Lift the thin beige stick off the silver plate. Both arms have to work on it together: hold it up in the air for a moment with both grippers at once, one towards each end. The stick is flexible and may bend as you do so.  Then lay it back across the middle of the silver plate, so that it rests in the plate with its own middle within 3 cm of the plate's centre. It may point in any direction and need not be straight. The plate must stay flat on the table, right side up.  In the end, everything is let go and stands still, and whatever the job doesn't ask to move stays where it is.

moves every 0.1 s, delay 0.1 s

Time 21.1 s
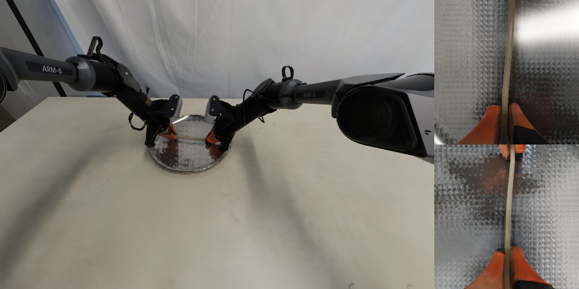C545 R493597353435575512510494599003 L468598356538590519490525404003

R499500500500500500520 L500499499499500499519
R499500500500500500520 L500498499499500499519
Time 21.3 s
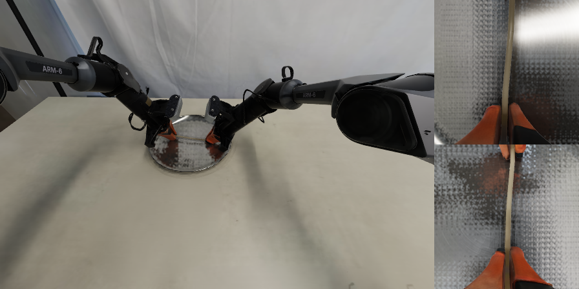C545 R493597353435575511510494599006 L468598356538590519490525404006

R500494500500500500521 L499492500500500499520
R501487501500500500509 L499487500500500500509
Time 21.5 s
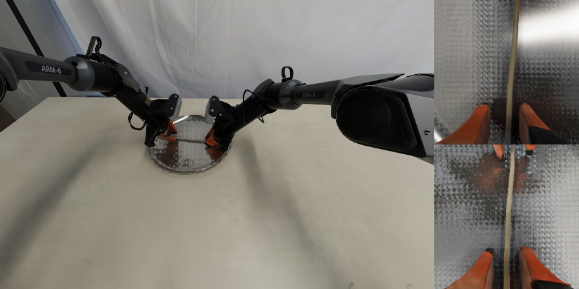C545 R493597353435575511510494599024 L468597356539590520491525404022

R507471499501499500510 L494472500500501500511
R514457498501499499507 L488456501500501500507
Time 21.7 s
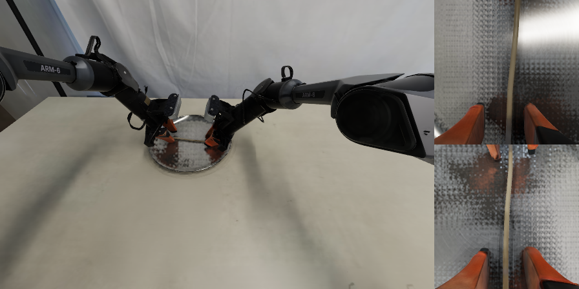C545 R493596353435575512511494599031 L467597356539590519491524403030

R521448496501499500507 L481445503501500500507
R527448496 L477443504
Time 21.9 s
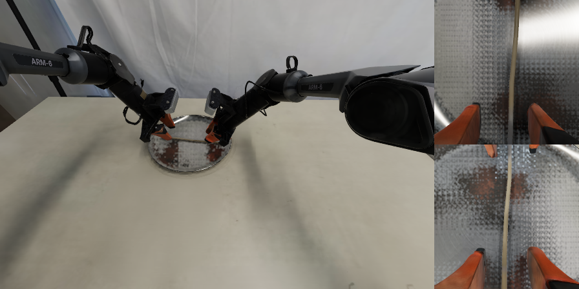C545 R494589353435575512511493599037 L465591356540590518490524403036

R522466496 L483461502
R514484496 L491478500
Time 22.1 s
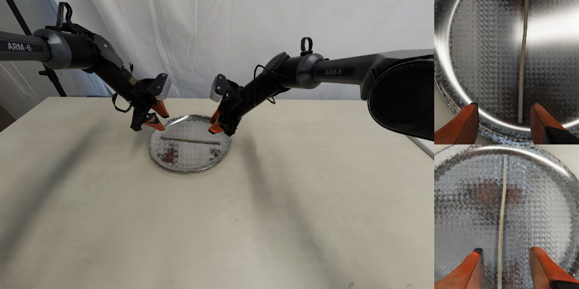C545 R498581354434574513511492599039 L462583358540590519491525404039

R507496495 L497490499
R505499495 L501493498
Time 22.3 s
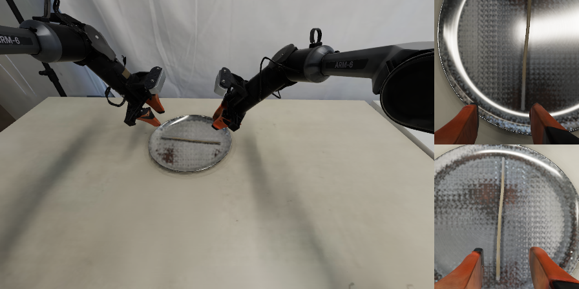C545 R499578354434574513511492599039 L460580358540590519492525403039

R505499496 L501493499
R504499496 L501493499
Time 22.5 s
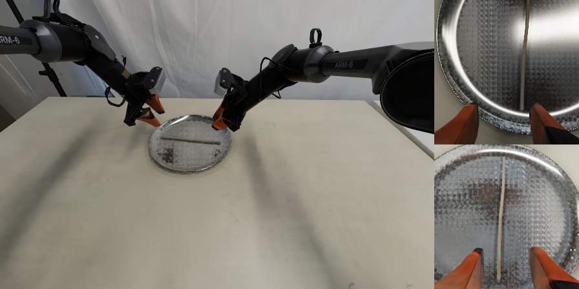C545 R499579353434574513511493599039 L460580358540590519492524403039

R504498497 L501493500
R503498499 L502494500
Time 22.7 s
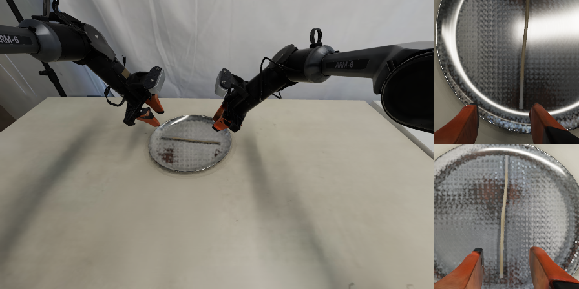C545 R500579353434575512510493599039 L459580358539590519492524403039

R502498500 L501496500
hold
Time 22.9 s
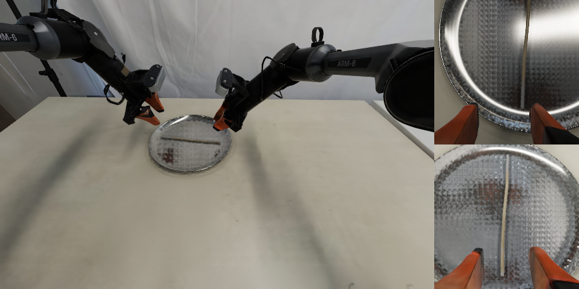C545 R500578353435575512510493599039 L460579358539590520491525403039

hold
hold
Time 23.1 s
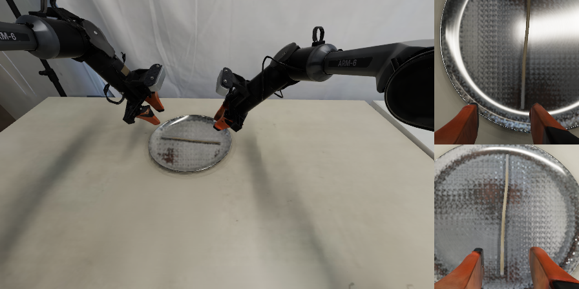C545 R500578353435575512510493599039 L460579358539590520491525404039

hold
hold
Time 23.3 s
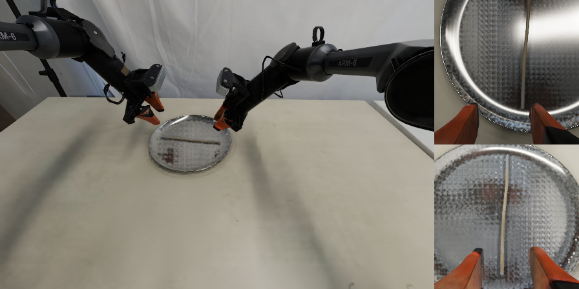C545 R500578353435575512510493599039 L460579358539590520491525404039

hold
hold
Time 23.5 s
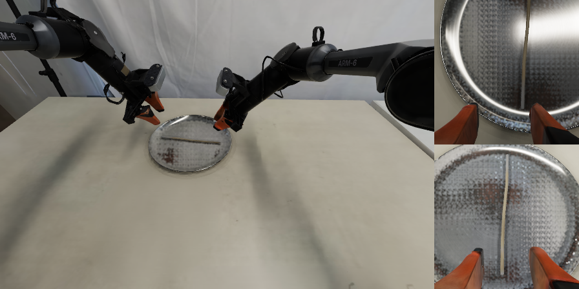C545 R500578353435575512510493599039 L460579358539590520491525404039

hold
hold
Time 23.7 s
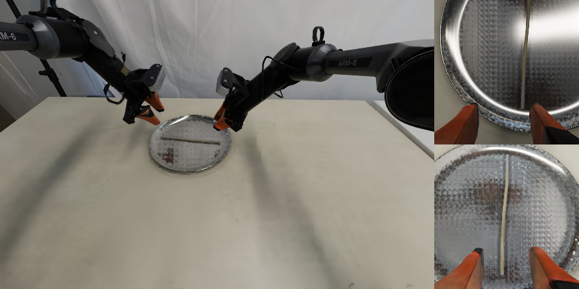C545 R500578353435575512510493599039 L460579358539590520491525404039

hold
hold
